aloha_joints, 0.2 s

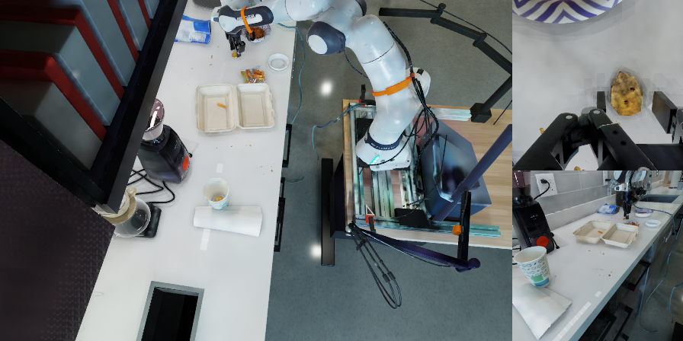R joints -28 46 -8 -74 7 121 -76, 620 -417 22, 1 0 -100, -62 79 0, 50. Camera 407 732 1114, 5 -45 -89, -100 -9 -1
[-0.494, 0.811, -0.140, -1.292, 0.127, 2.105, -1.334, 0.57]

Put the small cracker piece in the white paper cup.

[-0.494, 0.827, -0.140, -1.289, 0.122, 2.118, -1.341, 0.57]
